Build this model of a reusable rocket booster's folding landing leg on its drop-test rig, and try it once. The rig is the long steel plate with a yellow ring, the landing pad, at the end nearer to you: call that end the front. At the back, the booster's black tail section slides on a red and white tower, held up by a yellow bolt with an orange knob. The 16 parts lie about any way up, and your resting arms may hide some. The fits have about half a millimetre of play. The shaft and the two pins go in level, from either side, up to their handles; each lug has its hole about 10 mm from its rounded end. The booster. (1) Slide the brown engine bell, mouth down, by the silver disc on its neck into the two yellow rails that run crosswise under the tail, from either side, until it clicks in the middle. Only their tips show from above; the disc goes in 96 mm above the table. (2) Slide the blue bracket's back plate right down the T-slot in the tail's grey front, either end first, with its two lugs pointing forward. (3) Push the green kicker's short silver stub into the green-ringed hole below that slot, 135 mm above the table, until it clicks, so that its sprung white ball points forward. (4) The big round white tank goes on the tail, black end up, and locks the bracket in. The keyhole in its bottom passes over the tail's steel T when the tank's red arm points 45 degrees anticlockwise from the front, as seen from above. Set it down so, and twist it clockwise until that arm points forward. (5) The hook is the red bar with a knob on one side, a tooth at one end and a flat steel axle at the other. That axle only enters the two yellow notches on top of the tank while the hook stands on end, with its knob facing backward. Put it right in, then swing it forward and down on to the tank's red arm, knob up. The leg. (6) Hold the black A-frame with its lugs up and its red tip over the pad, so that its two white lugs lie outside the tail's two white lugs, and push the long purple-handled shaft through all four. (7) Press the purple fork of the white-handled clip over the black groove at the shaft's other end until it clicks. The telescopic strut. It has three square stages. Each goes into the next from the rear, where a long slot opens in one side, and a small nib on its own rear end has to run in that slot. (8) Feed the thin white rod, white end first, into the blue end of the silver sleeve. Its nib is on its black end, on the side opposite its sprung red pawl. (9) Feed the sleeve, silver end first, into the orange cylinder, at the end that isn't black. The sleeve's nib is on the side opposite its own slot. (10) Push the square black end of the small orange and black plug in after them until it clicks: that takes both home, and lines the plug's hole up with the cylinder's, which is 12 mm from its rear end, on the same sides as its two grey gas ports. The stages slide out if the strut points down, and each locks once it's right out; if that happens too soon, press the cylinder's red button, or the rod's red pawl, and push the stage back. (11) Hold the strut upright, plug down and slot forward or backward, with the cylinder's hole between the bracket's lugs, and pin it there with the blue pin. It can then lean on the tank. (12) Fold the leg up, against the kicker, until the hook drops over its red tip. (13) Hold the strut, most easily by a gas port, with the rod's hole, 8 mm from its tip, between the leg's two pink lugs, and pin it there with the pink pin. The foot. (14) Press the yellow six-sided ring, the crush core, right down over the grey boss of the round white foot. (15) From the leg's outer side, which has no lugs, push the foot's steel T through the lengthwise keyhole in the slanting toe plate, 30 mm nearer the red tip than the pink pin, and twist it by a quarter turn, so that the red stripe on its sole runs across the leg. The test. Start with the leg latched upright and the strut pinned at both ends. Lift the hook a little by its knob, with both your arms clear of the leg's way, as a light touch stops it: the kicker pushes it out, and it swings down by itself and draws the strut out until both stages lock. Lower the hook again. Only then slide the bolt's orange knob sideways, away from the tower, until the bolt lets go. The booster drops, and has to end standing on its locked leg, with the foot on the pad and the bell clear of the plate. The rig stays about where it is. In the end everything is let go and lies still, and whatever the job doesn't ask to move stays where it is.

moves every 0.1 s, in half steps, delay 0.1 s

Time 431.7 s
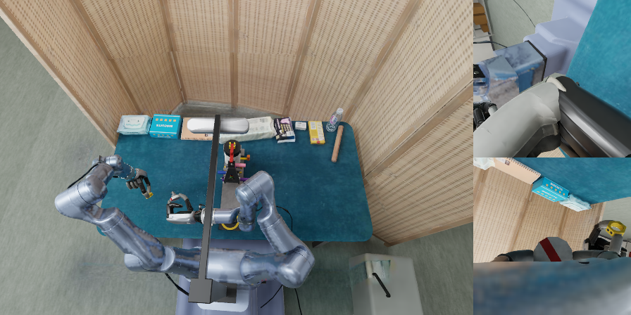C562 R437751335465535587415527455041e509676316 L406767346550560438486577563029e403658308

L540462509487508482490
L546460506482508479490
L536468510487508484490
L536468510487508484490
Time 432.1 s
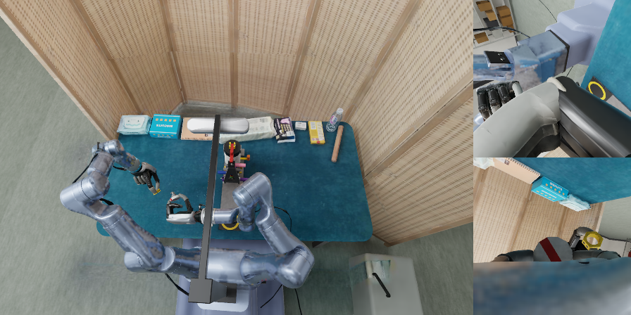C562 R437751335465535587415527455041e507676314 L416759348552545427503584554029e403662313

Re484504489 L544464508484510480490
Re484504489 L532472509489506484490
L523478506489506486490
L527480501487508484490
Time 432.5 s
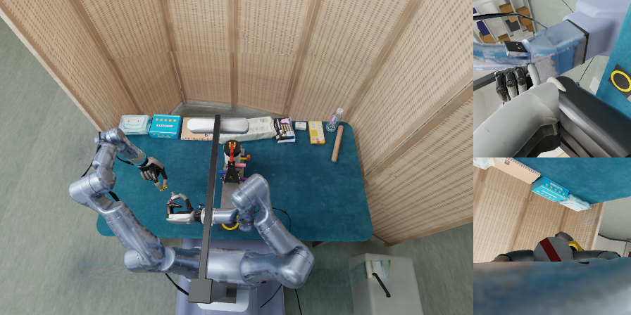C562 R437751335465535587415527455041e506676313 L423753348552533421515588546029e404667318

L531482503487506484490
L515490503492502491490
L510496496497502494490
L510500490497502494490
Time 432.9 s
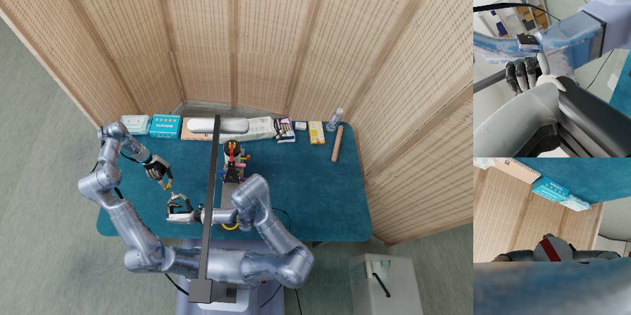C562 R437751335465535587415527455041e505676313 L428750348551522417525589539029e405672323

L510500486495502495490
Re489504494 L508502488495502497490
Re488504492 L508502488495502497490
L510502488495502495490
